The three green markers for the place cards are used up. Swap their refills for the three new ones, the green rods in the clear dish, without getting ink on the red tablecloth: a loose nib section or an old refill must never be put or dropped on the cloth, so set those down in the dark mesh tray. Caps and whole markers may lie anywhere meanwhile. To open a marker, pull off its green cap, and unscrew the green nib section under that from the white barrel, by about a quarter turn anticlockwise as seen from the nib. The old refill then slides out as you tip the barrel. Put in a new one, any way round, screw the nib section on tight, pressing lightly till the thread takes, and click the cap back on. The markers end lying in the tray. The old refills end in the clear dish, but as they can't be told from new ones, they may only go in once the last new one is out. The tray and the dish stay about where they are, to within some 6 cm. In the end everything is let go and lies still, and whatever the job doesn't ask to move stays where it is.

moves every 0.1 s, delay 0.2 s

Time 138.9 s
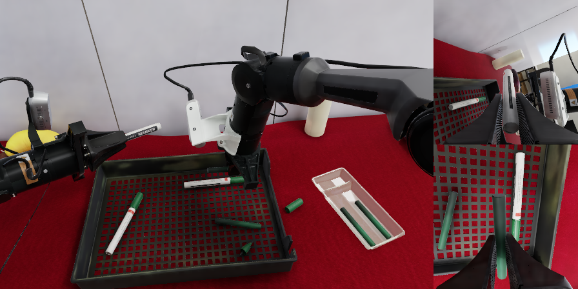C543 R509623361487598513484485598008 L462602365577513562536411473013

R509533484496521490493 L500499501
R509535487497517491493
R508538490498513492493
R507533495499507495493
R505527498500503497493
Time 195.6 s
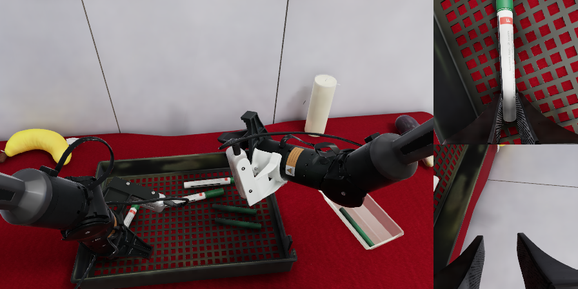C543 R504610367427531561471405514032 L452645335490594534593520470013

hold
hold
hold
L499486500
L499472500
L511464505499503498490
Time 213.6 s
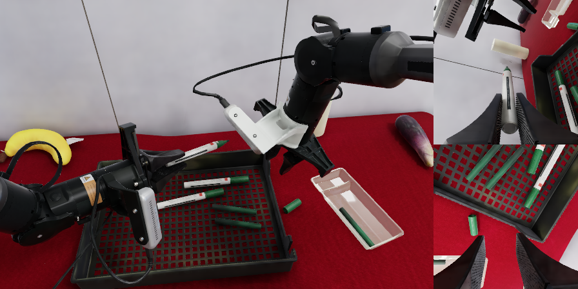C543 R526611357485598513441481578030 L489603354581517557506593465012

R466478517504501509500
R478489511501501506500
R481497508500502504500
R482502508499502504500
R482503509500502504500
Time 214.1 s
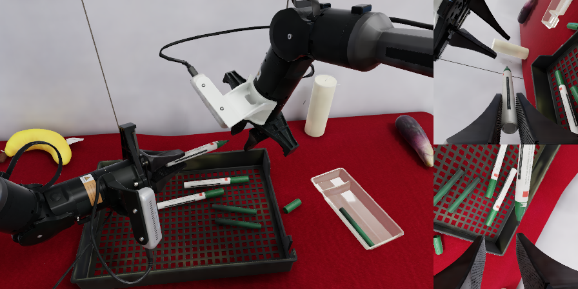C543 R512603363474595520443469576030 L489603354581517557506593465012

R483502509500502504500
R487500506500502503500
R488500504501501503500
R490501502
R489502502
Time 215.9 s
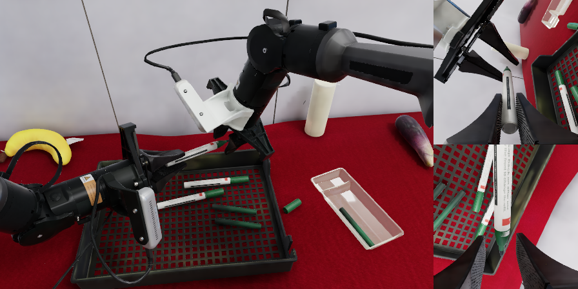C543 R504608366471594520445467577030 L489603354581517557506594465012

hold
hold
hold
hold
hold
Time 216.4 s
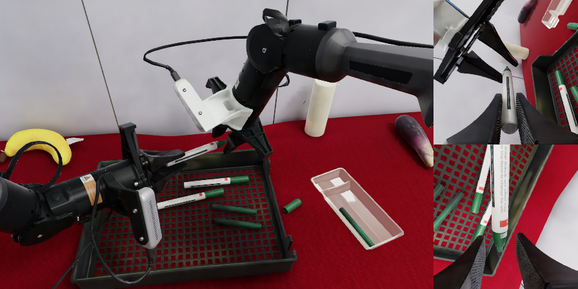C543 R504608366471593520446466577030 L489603354581517557506594465012

R500500500500500500471
R500500500500500500471
R500500500500500500485
R500500500500500500492
R500500500500500500492
R500500500500500500492
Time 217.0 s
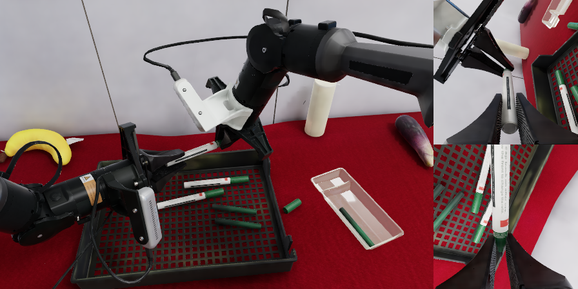C543 R504608366471593520446466577009 L489603354581516557506594465012

L500500499483498486490
L500500499465495473490
L500500500451492463490
L500500500446491459490
L500501499446491458490
L500501499446491459490
R501500501 L500501499446491459490
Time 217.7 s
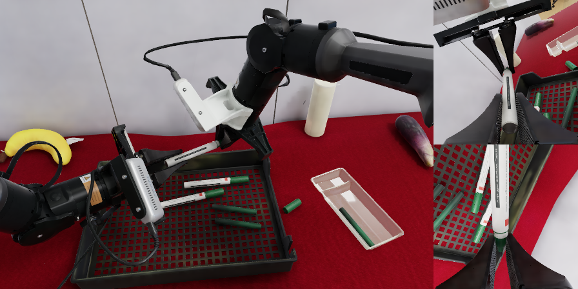C543 R504608366471593520446466577009 L489603354581514557542554427012

R502501501 L500501499445491458490
R503501502 L500501499445491458490
R502501501 L500500499445491458490
R502501501 L500501498445491458490
R502501501 L501501498446491459490
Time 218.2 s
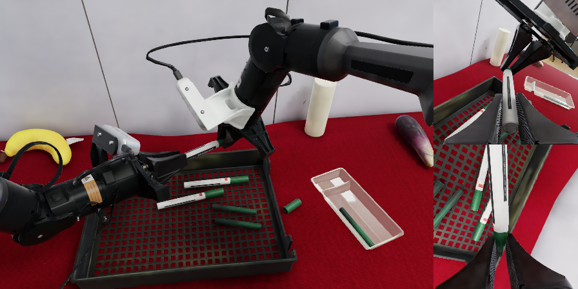C543 R505608367471593520446466577009 L489603354579513560559461429012

R504502503 L501501498464494472490
R507502504 L501501498481497486490
R508502505 L500500498494499496490
R509503506
R511503507 L500501498
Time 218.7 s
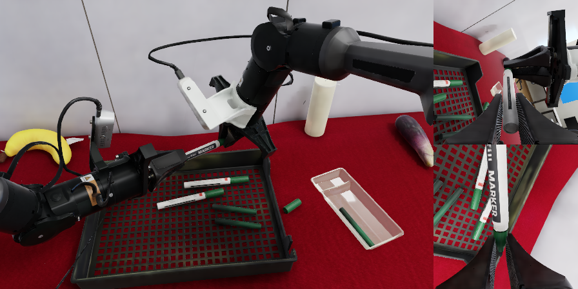C543 R505608367470593520445466577009 L489603354578513561537411472012

R512503507
R509503506
R507503504
R505502502
R504502501
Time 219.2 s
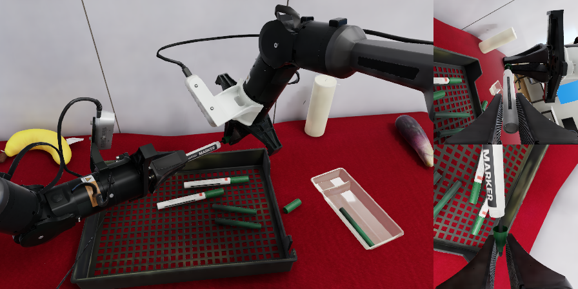C543 R508608369470593520446466577009 L489604354578513561536411473012

R503502501
R503502501
R503502501
R502502500
R502502500
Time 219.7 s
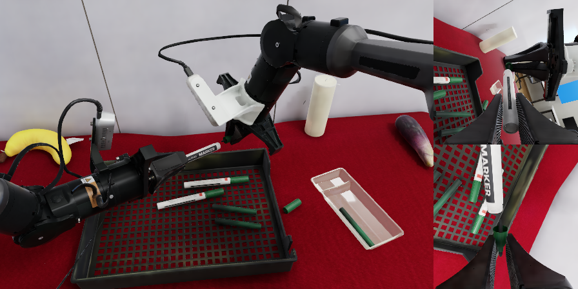C543 R508608370470593520446466577009 L489604353578514561537411473012

R501502500
hold
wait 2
R502505488498498497492
R504510475496496494492
R507513465495495492492
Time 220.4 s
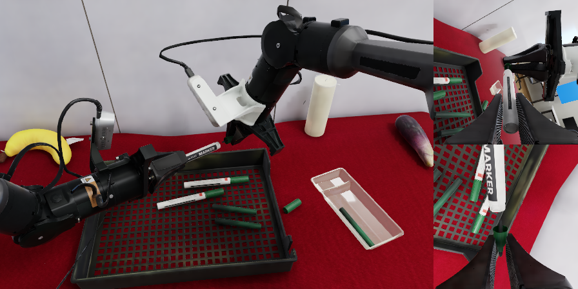C543 R509609369471594519445467577009 L489604354578513561537411472012

R506511459496493491492
R506508461497493491492
R506509462497493491492
R507510462497493491492
R507511464497493492492
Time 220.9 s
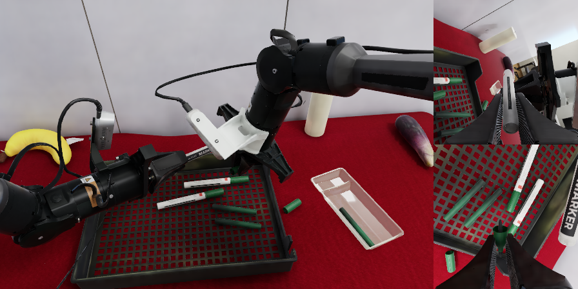C543 R512616355479597510437478575009 L489604354578513561537411472012

R507515465497492491492 L498504499498500504490
R506518466497492490492 L496508497495500507490
R505519469498492490492 L495510496493500509490
R504525478498493490492 L495512494491501510490
R503532487497494490492 L494514494490501511490
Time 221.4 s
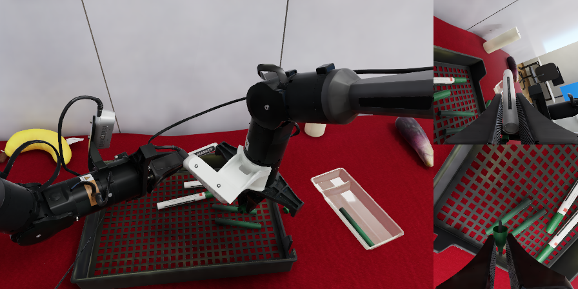C543 R514623340490600502428492569009 L488604354577518562541412475012

R503535492497495490492 L494513495490501511490
R503538495498496492492 L494513495490501512490
R501537498499497494492 L493512496490501513490
R500530500500498497492 L496508498493501509490
R500523500 L499504499497501505490
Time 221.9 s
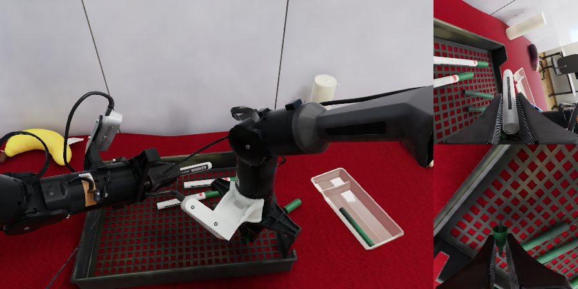C543 R516636335502600496423504564009 L485610351573538557554417486012

R501512500
R501505500 L503498500
R501501500501499498515 L506493503504501496490
R502500500501499498515 L508488505508501490490
R502499499501499498511 L510483506512501486490
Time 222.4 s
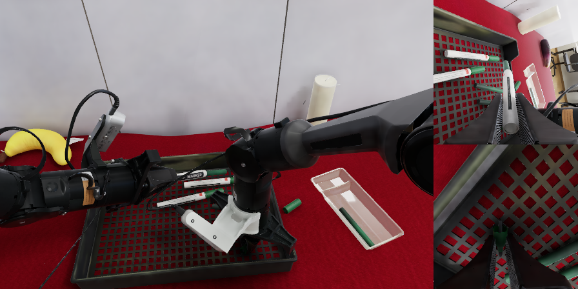C543 R515643335503600496423505563011 L484612350570545555559420490012

L510484506512501483490
R500484499500500500506 L508487507512500483490
R500469499500500501505 L507488507511499484490
R500470499 L504492505507499489490
R499464502502502504500 L501497503504499494490
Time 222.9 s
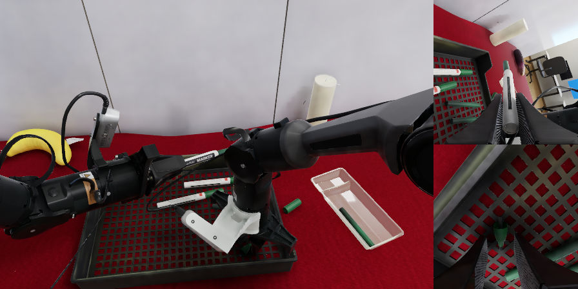C543 R516641335504600497422505563028 L489604353578519560541413474012

R498459504504503507500
R498453504504504509500 L500503500
R500465502502503506500 L500504500
R503469507502505506500 L500504499
R504467514503507507500 L500503499
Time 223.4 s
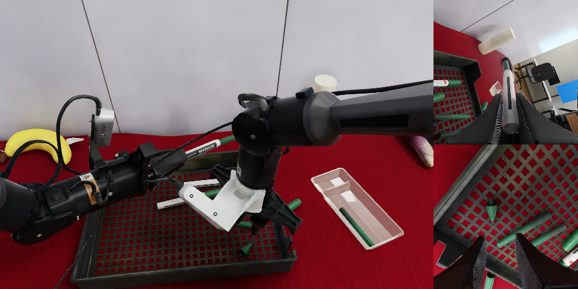C543 R514626337496600503424495565028 L489603354578513561537412471012

R503460521504508510500
R501467517504506508500
R500469520504506508500
R501469525504507508500
R501464530504508510500
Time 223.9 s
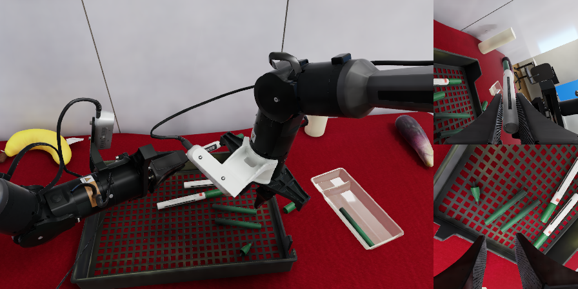C543 R516616343488599508431486571028 L489603354578513561537411472012

R501471523503507508500
R496473524504505508500
R492475528504505508500
R488474533504505509500
R491482524503504506500
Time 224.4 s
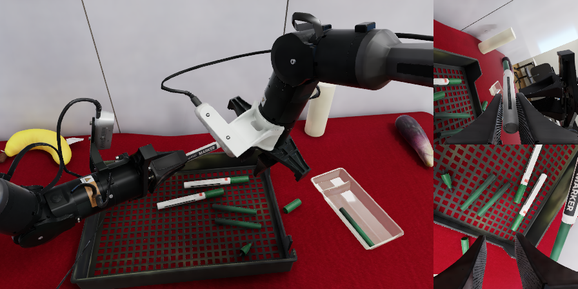C543 R516607353479597515439476576028 L489603354578513561537411472012

R489493519501502504500
R487501516500501504500
R485504516500500504500
R486503514500500504500
R489499511501500503500
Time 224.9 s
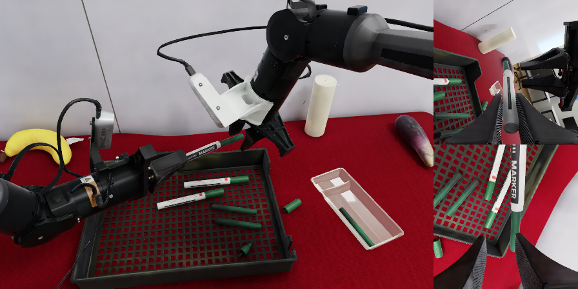C543 R511603363473594519444469577028 L489603354578513561537411472012

R491500508
R494501506
R495503506
R495504506
R495503505
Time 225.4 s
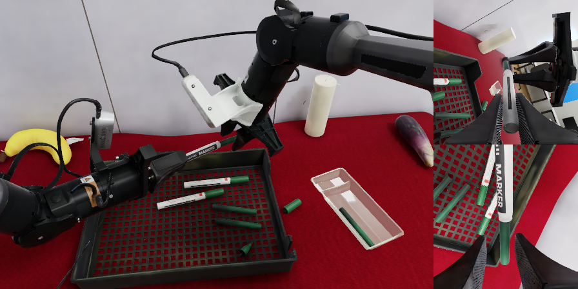C543 R508606366472594519444468577028 L489603354578513561537411472012

R494503505
R495501504
R496499503
R497497502
R497496502
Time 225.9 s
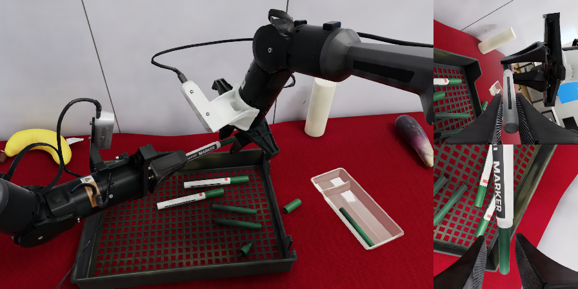C543 R507609367472594519445468577028 L489603354578513561537411472012

R497496502
R497496502
R498497501
R499498501
hold
hold
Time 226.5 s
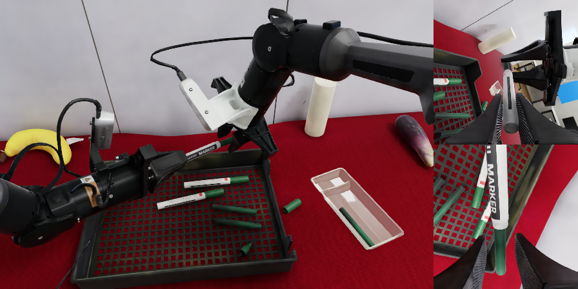C543 R506609367471594520445467577028 L489603354578513561537411472012

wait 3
R498499498
R497497496500499499500
R497498496500499499473
R498499496500499499473
R499500497500499499487
R500499498500500499493
R500500498500500499493
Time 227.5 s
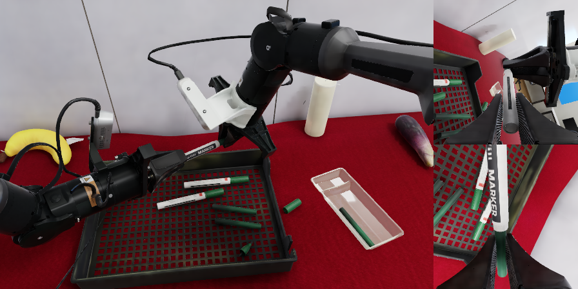C543 R505608367470593520445466576008 L489603354578513562537411472012

R500500498500500499493
R503500501 L493499494
R507500504 L485498488
R510501506 L479496482
R512501509 L475495481
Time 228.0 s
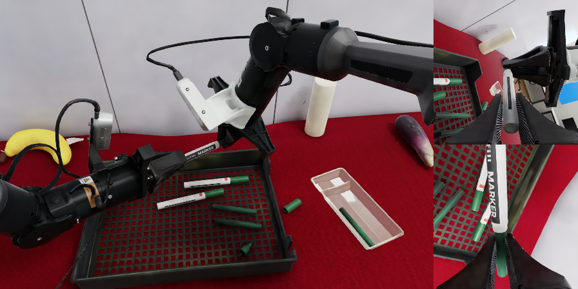C543 R505608367470594519445467576008 L488603353578513561536411472012

R514503509500501500493 L474494483
R514504508499503500493 L473494486
R506511498495507499493 L474494504
R500517488492512498493 L475494520
R497518485492512498493 L480494524
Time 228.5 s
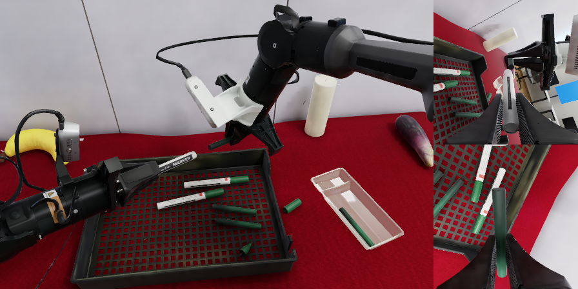C543 R509608369471594520446467578008 L477603347578514561537411473012

R495522480491513496493 L480496529
R495523479491514495493 L479499532
R497522481492513495493 L480499530
R496525477491515495493 L481500527
R495527474491518494493 L481500526
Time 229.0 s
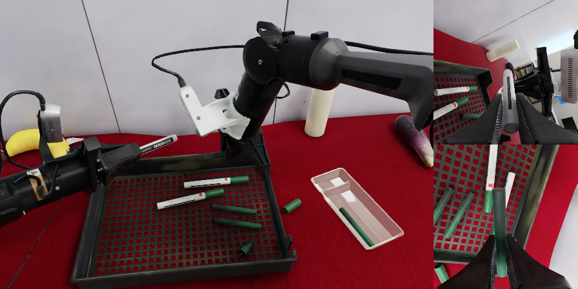C543 R506615363478596515461477589008 L468601359578512561536411471012

R493530471491521493493 L487500518
R492532469492522492493 L493500509
R493532469493522491493 L497500503
R494532469494522491493 L498500502
R494532469496522491493 L498500502
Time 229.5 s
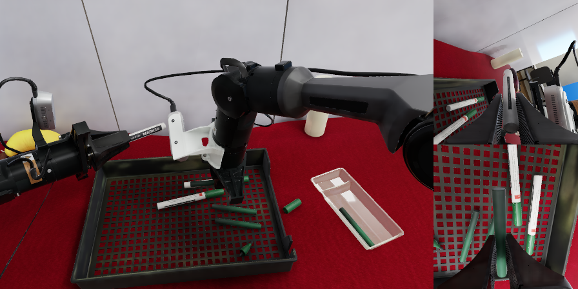C543 R502623353488599511483487598008 L464602365578512561536411472012

R494532469498523491493 L498500502
R496535474499519492493 L498499502
R498538480499514493493 L498499502
R502534490500508495493
R503527497500504497493
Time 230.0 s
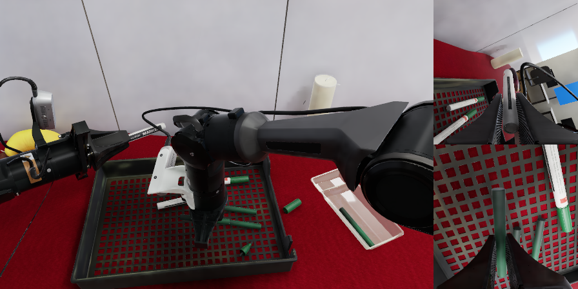C543 R497637339503600509513491599008 L464601365578512561536411472012

R503516500
R502508501
R503504500500500500514
R503504500500500500505
R503504500
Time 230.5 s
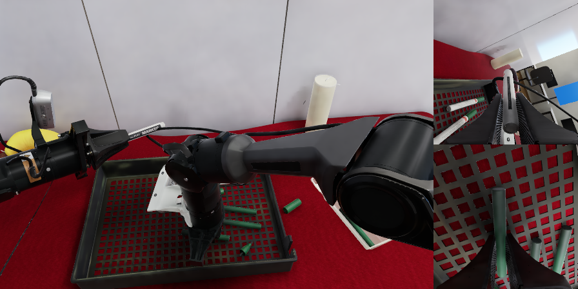C543 R497643338505600509515491598010 L463601365578512561536411472012

R503503501
R503502501
R503501501
R502501501
R501500501501500499506
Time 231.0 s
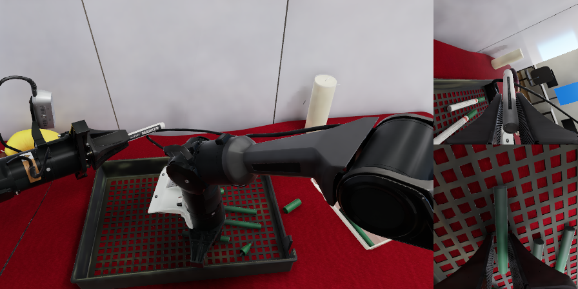C543 R498644338505600509515491598013 L463602365578512561536411472012

R501500501501500499506
R501499500
hold
R502484499
R504469499500501501500
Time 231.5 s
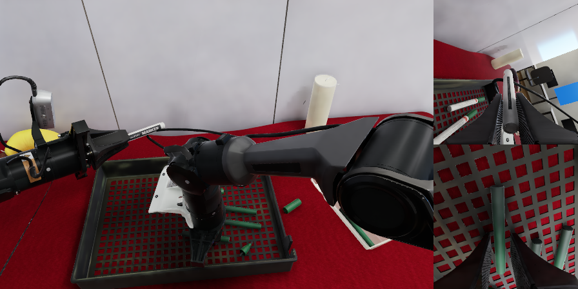C543 R498643339505599510515490598018 L463602365578512561536411472012

R503471500
R512470500500504503500
R523473499499507504500
R530473498499510504500
R534479499499512504500
R536486500498513504500
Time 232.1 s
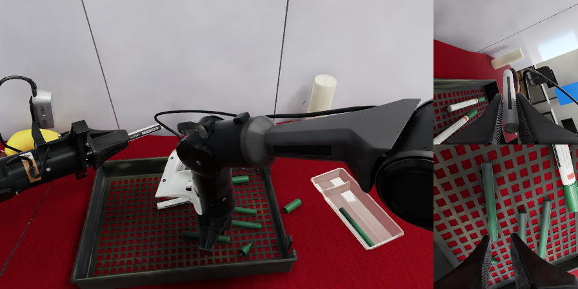C543 R505632339504599510521490597018 L463602365578512561536411472012

R538491500497514504500
R526494500498510503500
R526494500499511503500
R529495500499512503500
R535495500498515504500
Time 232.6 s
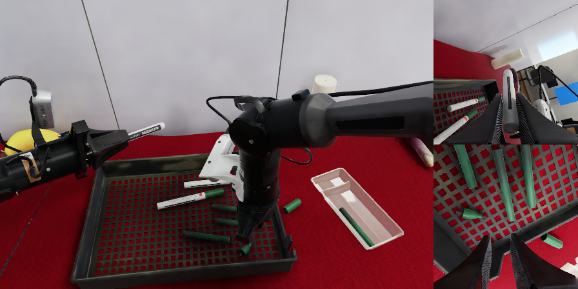C543 R521629338504600506536492593018 L463602365578512561536411472012

R526496501499511503500
R526496501499512503500
R529496501500514504500
R534496500499516504500
R538497501500518504500
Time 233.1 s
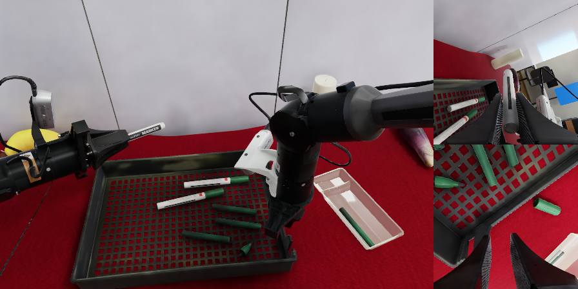C543 R533628338504600504550495586018 L463602365578512561536411472012

R539498501500518504500
R533498501500517504500
R533499502500517504500
R535499502500519504500
R530499502501516503500
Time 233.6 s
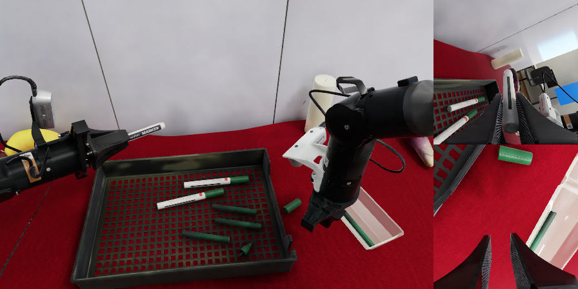C543 R550628337502600502569497572018 L463602365578512561536411472012

R528501502500516503500
R525504502500515503500
R521505502500514503500
R517504502500512502500
R511505502500509502500
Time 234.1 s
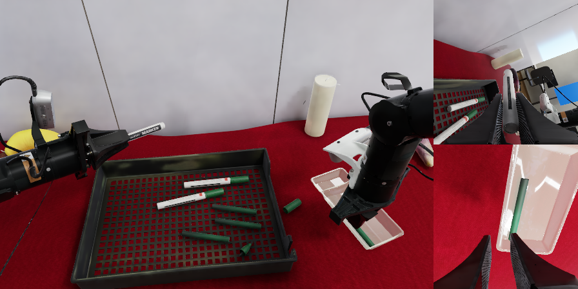C543 R565630337500600500585500553018 L463602365578512561536411472012

R507506502499507502500
R504508501498506502500
R502509501498505501500
R502509501498505501500
R502508501499504501500
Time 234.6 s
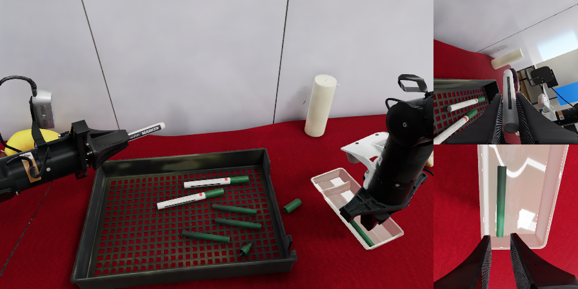C543 R569632337500600498589501546018 L463602365578512561536411472012

R502508502499504501500
R501507502499504501500
R500505501499503501500
R498503501
R498501502
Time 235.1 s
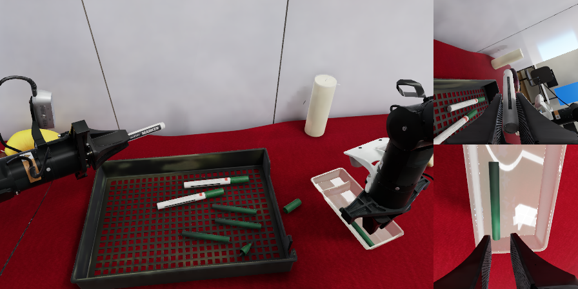C543 R571635337500600496591502542018 L463602365578512561536411472012

R497501502
R497501501
R498501502
R498500502
hold
hold
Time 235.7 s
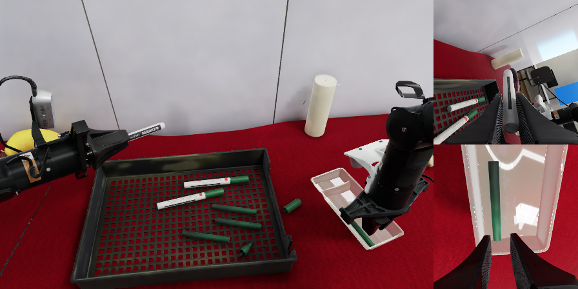C543 R571635337499600496591502541018 L463602365578512561536411472012

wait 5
R499503500
R498506500
R498506500
R499507500
R498508500
